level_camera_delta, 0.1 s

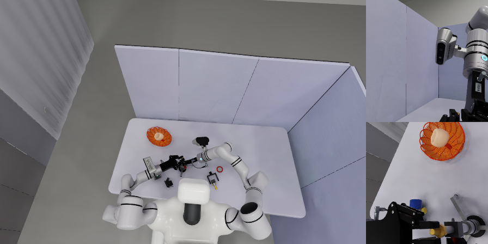R 34 1263 444, -60 80 3, 76 56 33, 11. L 18 1208 460, 90 -1 44, 44 0 -90, 12. Camera 1399, 2 86 50, 100 -2 0

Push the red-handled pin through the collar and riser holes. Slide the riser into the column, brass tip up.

R500500500500500500510 L500500499500500500505
